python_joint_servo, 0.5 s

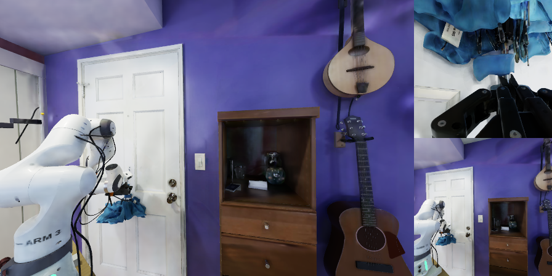R joints 53 40 -5 -125 4 203 4, 466 500 -167, 45 43 -78, -67 74 2, 7. Camera -59 -650 289, 83 55 -1, 55 -83 -1
arm.servo_j([0.926, 0.696, -0.086, -2.178, 0.078, 3.549, 0.078])
arm.gripper.move(0.007)

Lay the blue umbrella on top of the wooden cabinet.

arm.servo_j([0.920, 0.584, -0.088, -2.271, 0.072, 3.532, 0.069])
arm.gripper.move(0.000)
